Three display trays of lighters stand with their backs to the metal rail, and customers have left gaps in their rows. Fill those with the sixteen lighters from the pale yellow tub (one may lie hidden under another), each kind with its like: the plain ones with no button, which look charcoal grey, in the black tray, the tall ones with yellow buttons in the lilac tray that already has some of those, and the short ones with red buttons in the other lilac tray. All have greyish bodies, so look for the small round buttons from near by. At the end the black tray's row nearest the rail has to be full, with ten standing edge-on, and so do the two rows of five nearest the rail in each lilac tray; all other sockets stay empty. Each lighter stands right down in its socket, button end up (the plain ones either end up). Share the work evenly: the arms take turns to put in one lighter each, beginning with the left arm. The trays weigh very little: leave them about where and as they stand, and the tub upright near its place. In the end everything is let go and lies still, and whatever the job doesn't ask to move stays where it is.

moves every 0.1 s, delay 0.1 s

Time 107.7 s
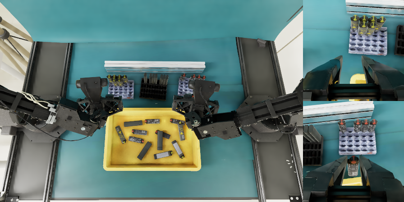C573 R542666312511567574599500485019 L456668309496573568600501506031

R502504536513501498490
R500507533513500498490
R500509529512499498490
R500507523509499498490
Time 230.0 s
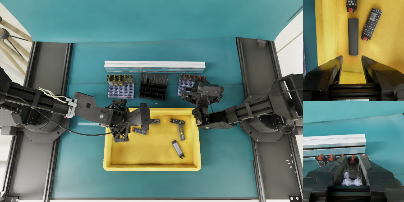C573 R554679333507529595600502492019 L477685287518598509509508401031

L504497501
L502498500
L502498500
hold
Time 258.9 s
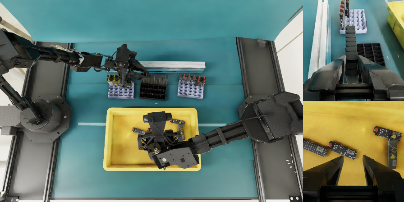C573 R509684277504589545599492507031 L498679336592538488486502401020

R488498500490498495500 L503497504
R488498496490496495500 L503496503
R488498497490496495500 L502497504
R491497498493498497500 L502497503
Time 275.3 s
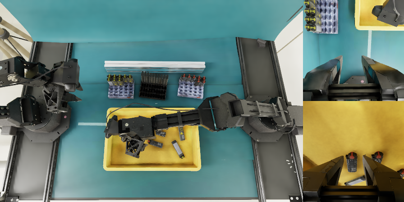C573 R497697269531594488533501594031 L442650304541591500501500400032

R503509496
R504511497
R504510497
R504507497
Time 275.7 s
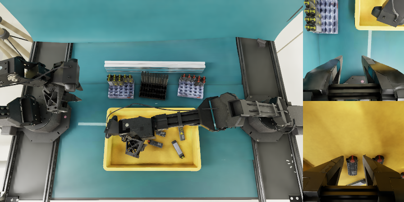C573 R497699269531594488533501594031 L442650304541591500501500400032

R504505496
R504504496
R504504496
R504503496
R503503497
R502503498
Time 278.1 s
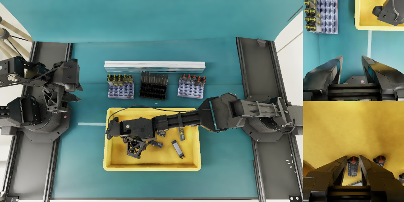C573 R498700268532594489533500595019 L442650304541591500501500400032

R502502498500500499489
R501502498
R501502498
R501489499
R501477499
R502475500504504503490
R500475504508510507490
R505471509511514511490
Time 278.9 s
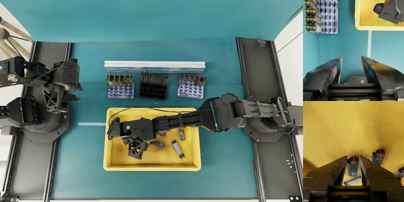C573 R501697268533594492536496593019 L442650304541591500501500400032

R511469514513515512490
R518468519513515512490
R523468523514515511490
R515475517509510508490
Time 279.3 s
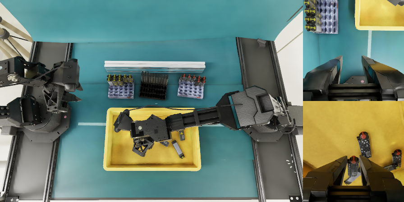C573 R506691273523597501551487585019 L442650304541591500501500400032

R516476517508509508490
R521477520510511508490
R518477519509510508490
R519477520509510508490
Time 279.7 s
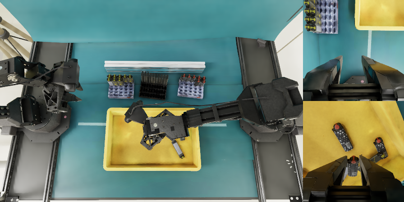C573 R513685279516598509562482576019 L442650304541591500501500400032

R523477522510512508490
R520480520509510508490
R522480522509511508490
R525480525511512508490
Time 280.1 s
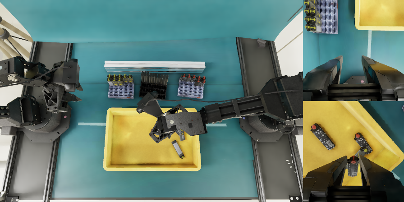C573 R521679285511598518572480566019 L442650304541591500501500400032

R520482521509510507490
R520483522510511507490
R524483525512513508490
R518486520509510506490
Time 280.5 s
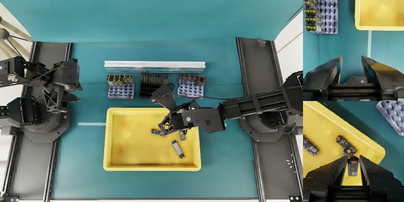C573 R529674292506596528582479553019 L442650304541591500501500400032

R517487519510510507490
R519487521512513508490
R514490516509509506490
R513491515509509506490
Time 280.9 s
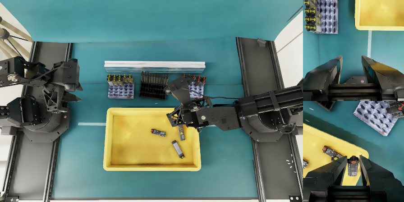C573 R536670298503592538590481539019 L442650304541591500501500400032

R514492516510511506490
R512493513509510505490
R510494513510510505490
R509495512510510505490
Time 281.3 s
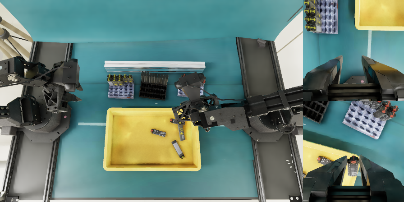C573 R540668303502588548596484524019 L442650304541591500501500400032

R509495511510509505490
R506496508507506503490
R504497508508507504490
R505497509510509505490
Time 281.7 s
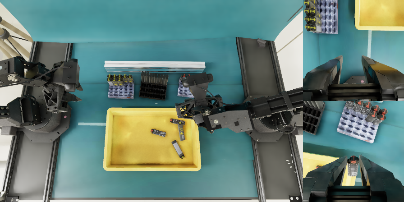C573 R543667305502584555598488514019 L442650304541591500501500400032

R505497508510510505490
R505498508512511505490
R504500508514514506490
R503502507514515506490
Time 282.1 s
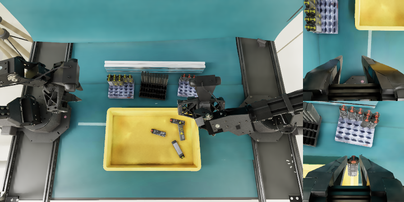C573 R544666307503578562600495501019 L442650304541591500501500400032

R502503506514514505490
R501502505510509503490
R499501504506504500490
R498500503503501500490
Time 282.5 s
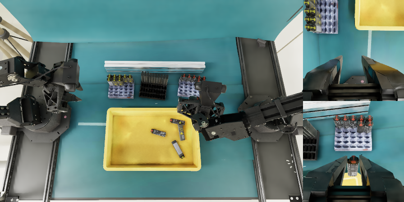C573 R545667308508571570599502487019 L442650304541591500501500400032

R498500503
R498500503
R498500503
R498501502
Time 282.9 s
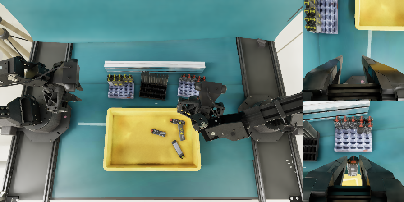C573 R545667308508570571599502486019 L442650304541591500501500400032

hold
hold
hold
hold
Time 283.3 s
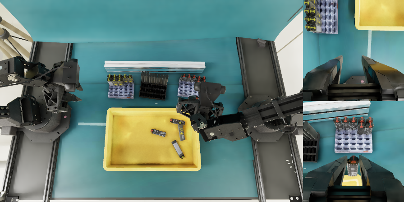C573 R545667308508569572599502486019 L442650304541591500501500400032

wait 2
R501500515506500497490
R503499530511500494490
R504500532511501494490
R507505535515501495490
R508510538519500494490
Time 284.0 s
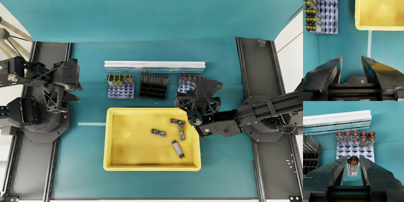C573 R544666316511560579599501486019 L442650304541591500501500400032

R510512540520500494490
R510510538518500495490
R510508533515500496490
R508506520509500496490
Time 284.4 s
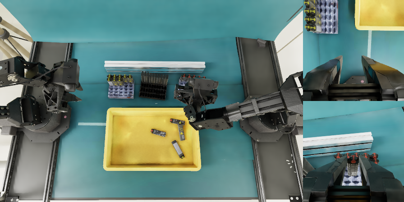C573 R546670330513539591599501486019 L442650304541591500501500400032

R507507511504500497490
R507510507
R508512505
R508513504
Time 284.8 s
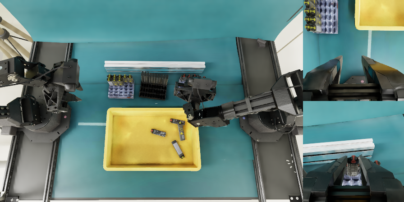C573 R546672333513536593599500486019 L442650304541591500501500400032

R508513502
R507512501
R507509501
R507509502
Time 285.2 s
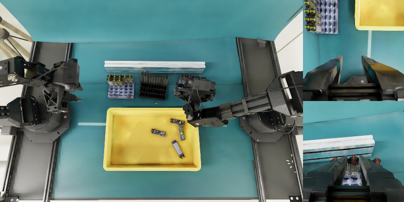C573 R547676333513536593599500486019 L442650304541591500501500400032

R507510502
R506510502
R506508502
R506505501
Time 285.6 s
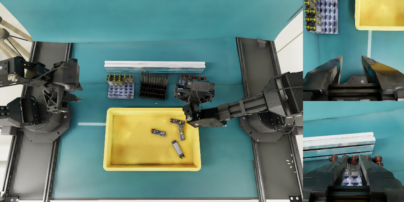C573 R547678333513536593599500486019 L442650304541591500501500400032

R506503501
R506502502
R506502502
R506502501
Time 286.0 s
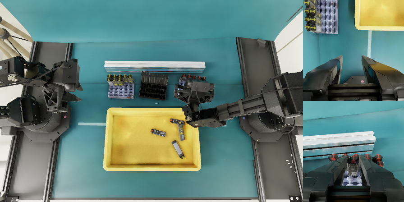C573 R547679333513535593599500486019 L442650304541591500501500400032

R505501501
R504501501
R502500501
hold
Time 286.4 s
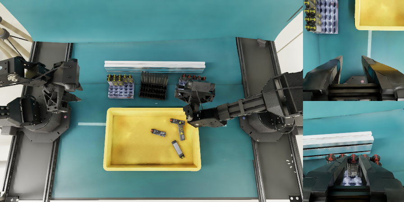C573 R548679333514535593599498486019 L442650304541591500501500400032

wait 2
R500501500
R499502500
R499505500
R500508500
R500509500
R499506500
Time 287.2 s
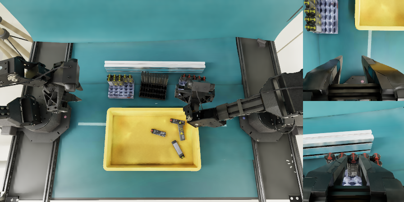C573 R548681333514535592599499486019 L442650304541591500501500400032

R499503501
R499502500
hold
hold
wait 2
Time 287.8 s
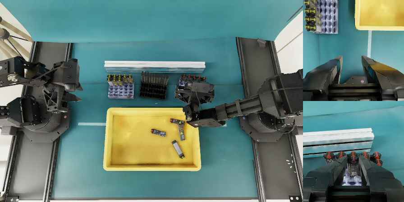C573 R548682334514535592599498486019 L442650304541591500501500400032

hold
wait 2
R500500500500500500514 L502499500498495501500
R500500500500500500514 L505498499497491502500
R500499500500500500510 L516499496496486504500
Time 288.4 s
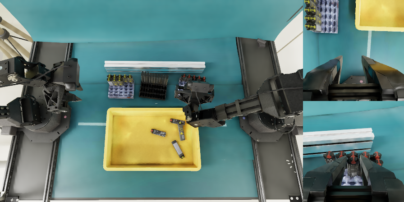C573 R548682334514535593599498486030 L442650304540592501507498400032

L526502493495483505500
R500497499499497499500 L535505490495485505500
R500496498498494498500 L538506490496486504500
R500495498498493498500 L536506492497488503500
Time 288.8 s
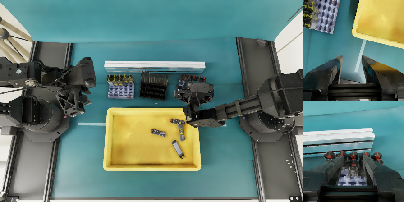C573 R548682334512536593599497488031 L452652301533594502528492404032

R501490495496491498500 L536507492497489502500
R503488492495488497500 L538508492497489502500
R504486490494486496500 L540508491497489502500
R502490493496490497500 L527504494498493501500
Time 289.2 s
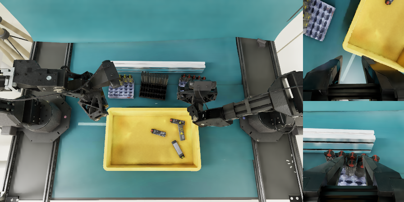C573 R549680333505540592600493498031 L463655298529596502541490409032

R504488491496490498500 L526505494498493501500
R506486489495488497500 L531506493498491501500
R506483486495485496500 L538508491497490501500
R504489490497490497500 L526504493499494500500
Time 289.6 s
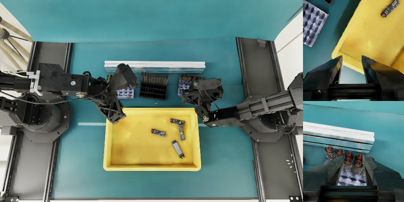C573 R550675329493545589598489513031 L475660295525597502552488416032

R506489489496490497500 L526504494499494500500
R508487487495488496500 L531505493498492501500
R510484484494486496500 L538507491497490501500
R506489488496490498500 L525503493498493500500
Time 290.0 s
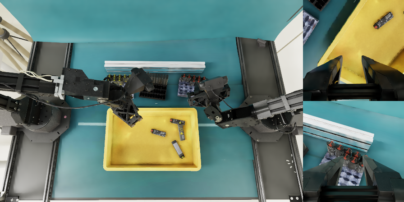C573 R552671326485549586596486525031 L484663293523597502560488421032

R507490488496491498500 L525503493498493500500
R509488486495489496500 L531503492497491501500
R510485483494486495500 L537506491497489502500
R506490487496490497500 L525501493498493500500
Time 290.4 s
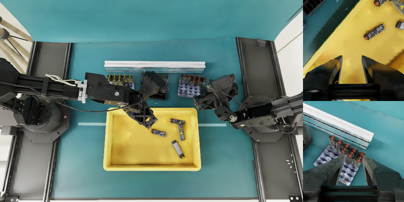C573 R555666322477554581591484537031 L495667290519598501568487428032

R507491487496490497500 L525501493498493500500
R509490486495488496500 L530503492497490501500
R510487483494486495500 L536506490496488502500
R510486482494485495500 L537505489496487502500
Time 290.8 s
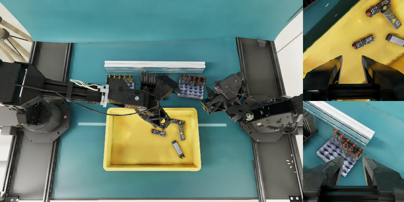C573 R558661318468561573584483551031 L507673288515599499578487439032

R510487482493485495500 L538505489495486502500
R509489484494486496500 L533502491496488501500
R509489483493484495500 L533502491495486502500
R509489482493483494500 L532501491495485502500
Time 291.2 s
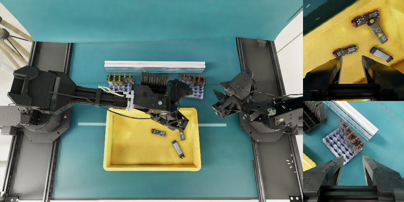C573 R562656313461567563574482565031 L518678285511599496587488452032

R505492486494487496500 L524497493496488501500
R503492486494487496500 L520495494496488501500
R502491486493486496500 L519493495496487501500
R501490487493487497500 L517492496496488501500
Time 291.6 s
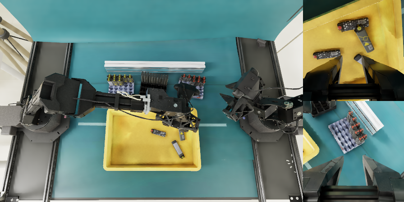C573 R566654309456574552560481577031 L526682282507599493594491468032

R501491489493487497500 L515491498496488501500
R500492490494487497500 L513490499496487500500
R499493491494488498500 L511489500496488500500
R497494492495491499500 L508487502497491499500
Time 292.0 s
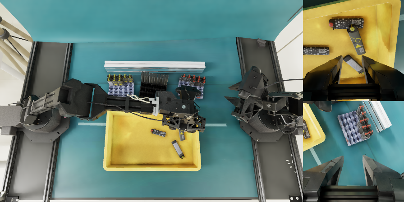C573 R568652306454579540547484587031 L531685280504599489598494483032

R497493492494489498500 L507487503496488501500
R498494491492485497500 L507487504495483502500
R497494492491484497500 L506487507494480503500
R496494493491485497500 L504486507494481503500
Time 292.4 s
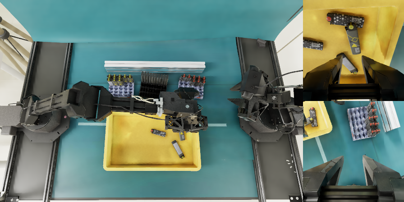C573 R570651304454585525529488595031 L533687278502599484600499503032

R495495493491485497500 L503484507496488500500
R494496494491484497500 L503483506499494498500
R494497495491485497500 L502483506500497498500
R494498496490485496500 L502483505
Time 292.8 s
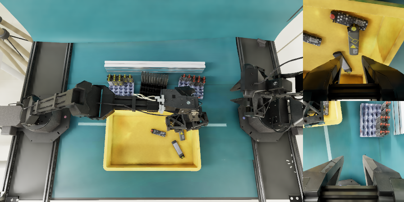C573 R570651303456589511511493599031 L533688279501598481599502512032

R493497496493491498500 L502483505
R493496497495497500500 L502483505500499497500
R493496496498498502500 L502483505
R493496497 L502484504
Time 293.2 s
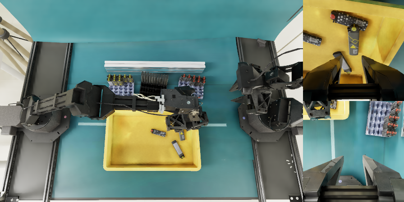C573 R571651303459591502502499600031 L533687279501598481599502513032

R493496498 L502487502
R493496498 L501491501
R494496498 L501495501
R496498499 L500497500
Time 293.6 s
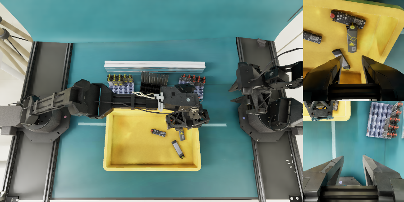C573 R570651303458591501501500600031 L533684280503598481599500513032

R498499499
hold
L499502500
L499502500
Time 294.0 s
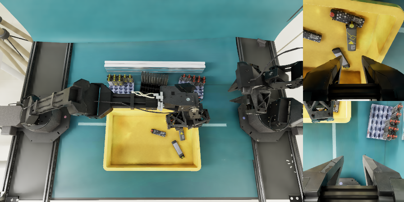C573 R569650302457590500501500600031 L534683280503598481599499514032

L499502500
L499502500
L499502500
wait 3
L500508500
L500516499502501500500
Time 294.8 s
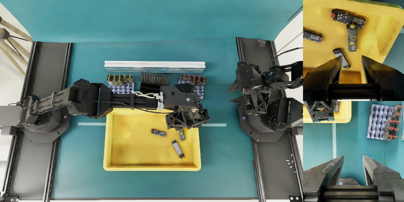C573 R569650302457590500501500600031 L533684280503598481599500514032

L500522499
L500524499
L500523497
L499522497
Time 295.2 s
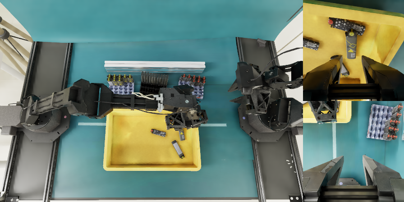C573 R569650302457590500501500600031 L534689281504598482599498514032

L498522497
L498521497
L498521497
L497522497
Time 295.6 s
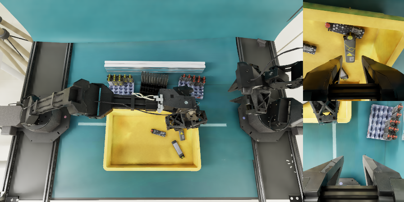C573 R569650302457590500501500600031 L534692281505598483599497514032

L497523497
L497523497
L497520497
L497517497
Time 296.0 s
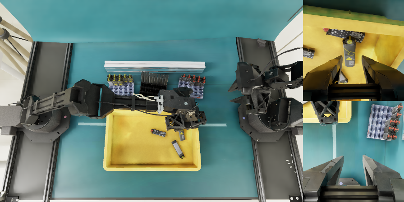C573 R569650302457590500501500600031 L534695281505598483599497514032

L496515497
L497514497
L497514497
L497514497
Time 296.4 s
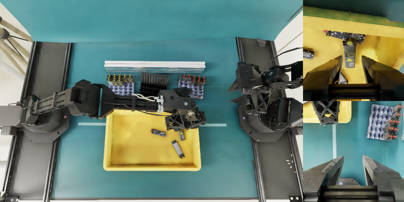C573 R569650302457590500501500600031 L534695281505598483599498514032

L498510496
L498506497
L499502497
L500501497
